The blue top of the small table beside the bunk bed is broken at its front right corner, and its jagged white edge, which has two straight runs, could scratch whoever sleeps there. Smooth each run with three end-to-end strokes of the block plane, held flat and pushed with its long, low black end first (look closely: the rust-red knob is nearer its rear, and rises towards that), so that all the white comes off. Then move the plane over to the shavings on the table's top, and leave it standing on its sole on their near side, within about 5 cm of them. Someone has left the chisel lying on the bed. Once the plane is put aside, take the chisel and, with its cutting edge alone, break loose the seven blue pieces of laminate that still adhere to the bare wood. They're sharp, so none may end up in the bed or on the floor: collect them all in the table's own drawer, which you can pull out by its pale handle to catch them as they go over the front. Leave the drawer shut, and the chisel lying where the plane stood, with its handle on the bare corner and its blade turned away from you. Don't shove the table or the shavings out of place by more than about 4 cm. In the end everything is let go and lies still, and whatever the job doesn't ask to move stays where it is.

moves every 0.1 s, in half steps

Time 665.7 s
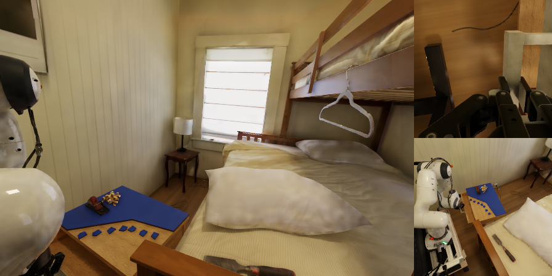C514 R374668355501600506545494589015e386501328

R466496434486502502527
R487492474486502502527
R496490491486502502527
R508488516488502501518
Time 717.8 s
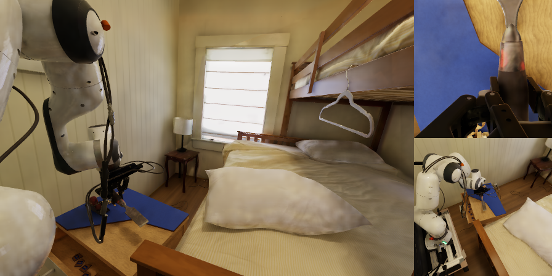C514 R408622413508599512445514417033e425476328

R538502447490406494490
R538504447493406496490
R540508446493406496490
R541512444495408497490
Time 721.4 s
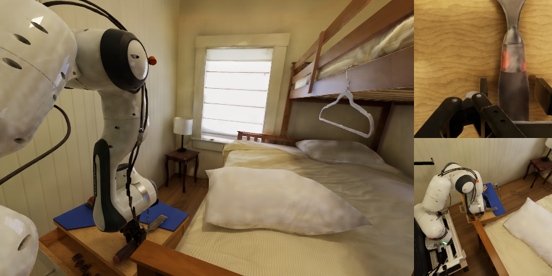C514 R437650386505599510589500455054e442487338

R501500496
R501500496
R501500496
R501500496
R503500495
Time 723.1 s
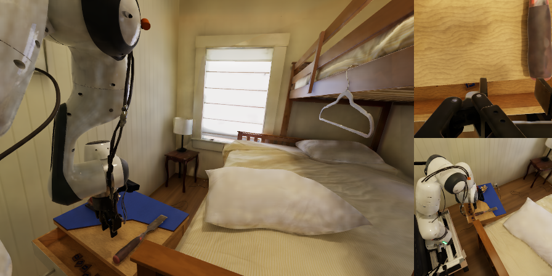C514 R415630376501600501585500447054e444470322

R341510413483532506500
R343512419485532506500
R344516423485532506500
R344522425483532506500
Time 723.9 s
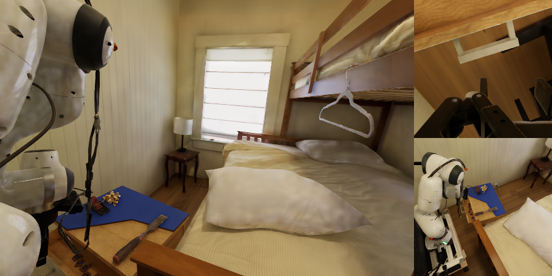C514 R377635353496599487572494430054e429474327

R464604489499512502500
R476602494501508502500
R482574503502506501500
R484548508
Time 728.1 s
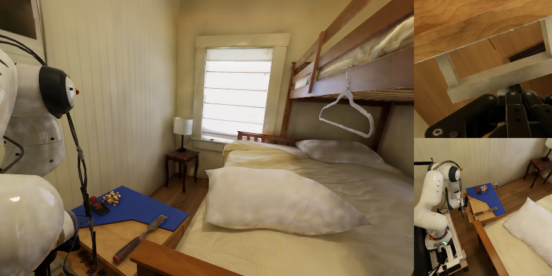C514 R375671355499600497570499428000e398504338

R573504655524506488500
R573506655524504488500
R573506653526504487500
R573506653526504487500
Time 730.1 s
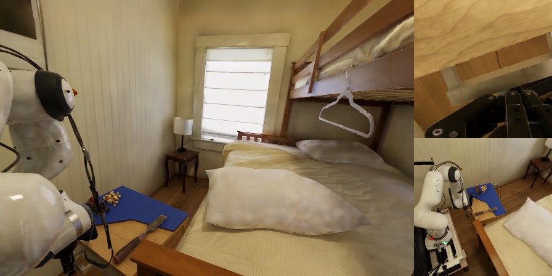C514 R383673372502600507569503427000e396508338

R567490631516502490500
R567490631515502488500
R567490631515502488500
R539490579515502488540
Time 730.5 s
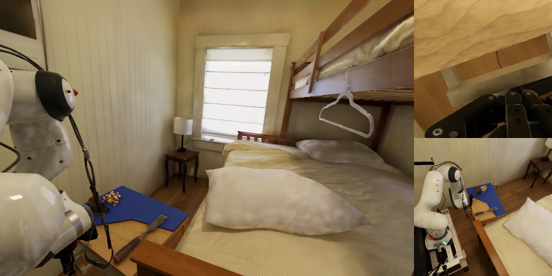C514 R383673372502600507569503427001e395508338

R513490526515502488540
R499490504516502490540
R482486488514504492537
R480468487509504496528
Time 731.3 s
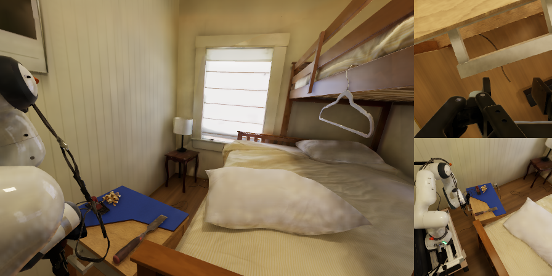C514 R378666370506599515569507428048e385502327

R513334480
R514324476
R518324473495500495500
R519348470495500497500
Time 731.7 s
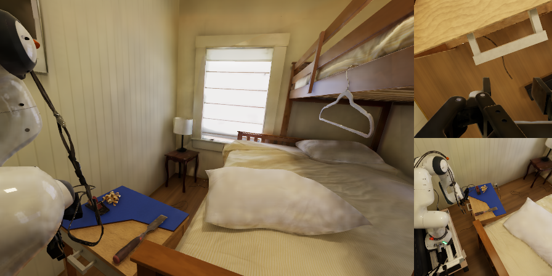C514 R377645371506599516567507427048e394484321

R521372470495498497500
R524414471495498497500
R521450470493496498500
R520474474493496498500
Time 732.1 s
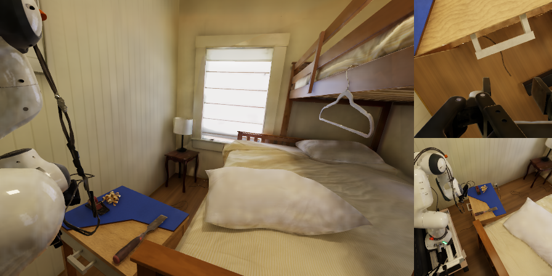C514 R378633369506599516567508426048e403473316

R519488477495498497500
R516490481495498497500
R514490484
R511488487
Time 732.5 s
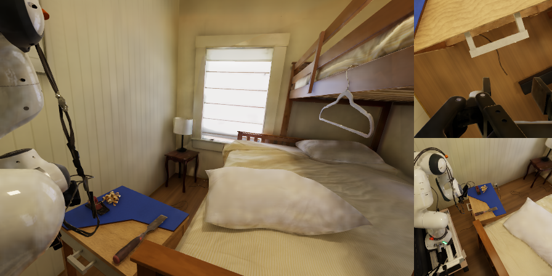C514 R379633368507599514568506427048e405473316

R508488492
R505490497
R501494498
hold
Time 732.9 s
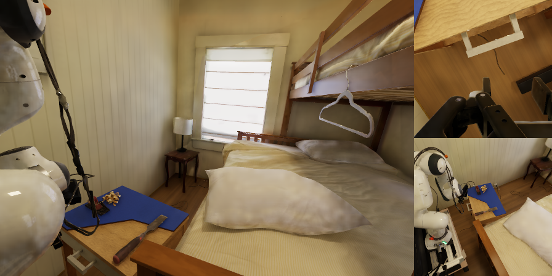C514 R380632367507599513568505427048e406471315

hold
R498504501
R499504502
R499504502
R499504502
R499504502
R499504502
R499504502
R499504502
R499504502
R499504502
R499504502
R499504502
R499504502
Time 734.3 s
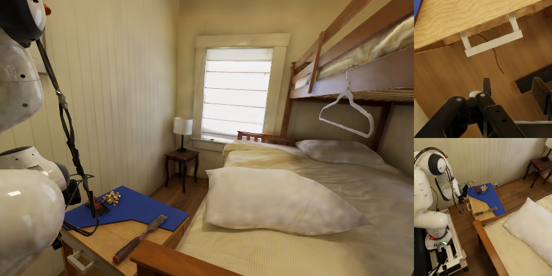C514 R380632366507599513568505427048e406471314

R497502505
R497502505
R497500505
hold
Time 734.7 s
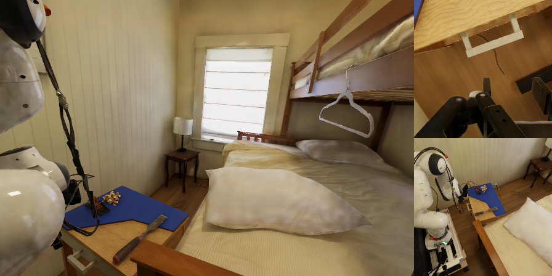C514 R380632367507599513568505427048e406471315

hold
hold
hold
hold
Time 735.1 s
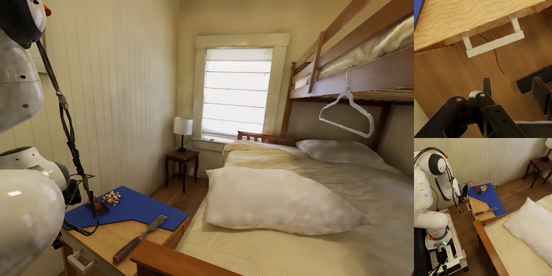C514 R380632367507599513568505427048e406471315

hold
hold
hold
hold
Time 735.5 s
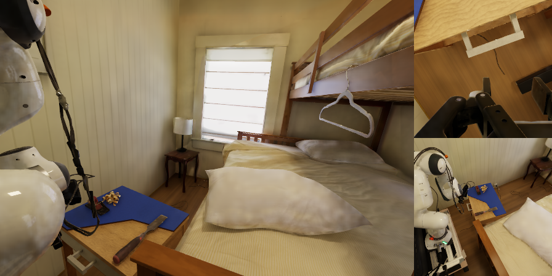C514 R380632367507599513568505427048e406471315

hold
hold
hold
hold
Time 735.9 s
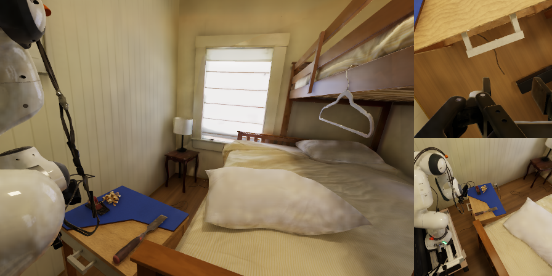C514 R380632367507599513568505427048e406471315

done
